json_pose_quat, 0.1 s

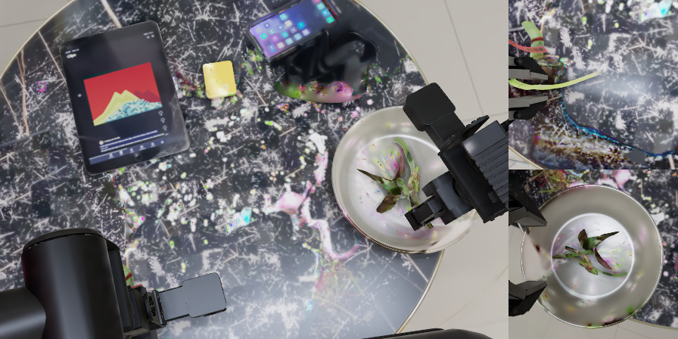R 307 -264 96, 0 0 -100, 37 -93 0, 73. L 201 170 40, 0 -1 -100, -99 -15 0, 23. Camera 157 17 892, 28 -4 -96, -12 -99 0
{"right": {"position": [0.307, -0.264, 0.096], "rotation": [0.001, 0.982, 0.190, 0.001], "gripper": 0.073}, "left": {"position": [0.201, 0.170, 0.040], "rotation": [0.003, 0.760, -0.650, 0.005], "gripper": 0.023}}

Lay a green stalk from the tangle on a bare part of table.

{"right": {"rotation": [0.000, 0.982, 0.191, 0.001], "gripper": 0.072}, "left": {"position": [0.201, 0.171, 0.019], "rotation": [0.002, 0.759, -0.651, 0.003]}}
